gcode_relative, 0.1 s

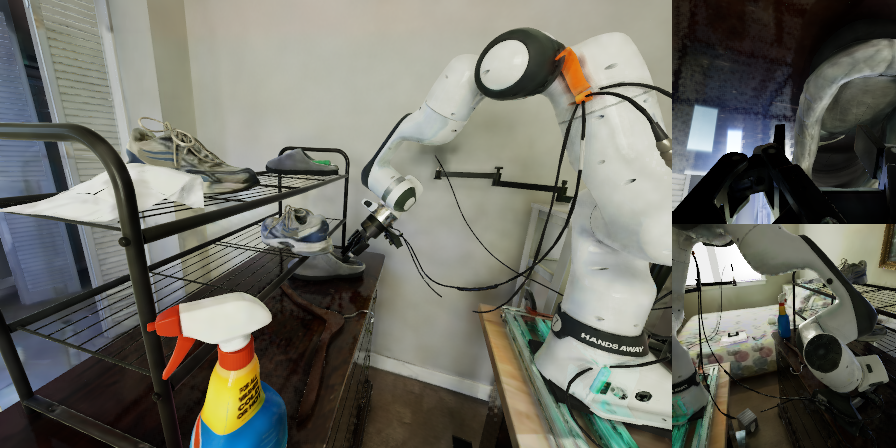R 581 -208 54, 58 30 -75, -44 90 2, 55. Camera 324 576 405, 34 -90 -28, -93 -36 4

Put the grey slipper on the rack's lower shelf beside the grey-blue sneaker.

G91 G1 X0.0 Y0.0 Z0.0 A0.2 B0.0 C0.0 S54.4
